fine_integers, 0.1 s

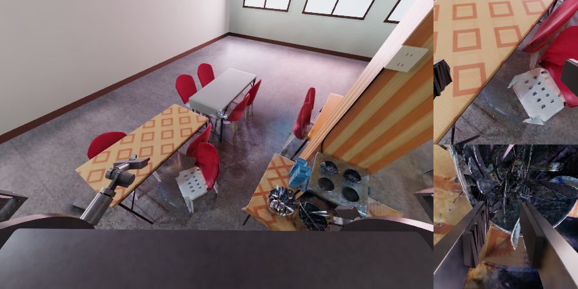R 285 -692 199, 24 41 -88, 82 40 41, 26. L 640 536 336, 74 0 -67, 3 -100 3, 96. Base. Camera 60 -1 1200, 64 1 -77, 1 -100 0
28520,-69230,19890,-15390,-26272,-7731,2619,63968,53570,33642,28553,603,12724,9600,0,0,0

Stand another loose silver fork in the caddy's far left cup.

28493,-68872,19620,-15578,-26188,-7909,1997,63976,53543,33652,28551,599,12723,9600,0,0,4
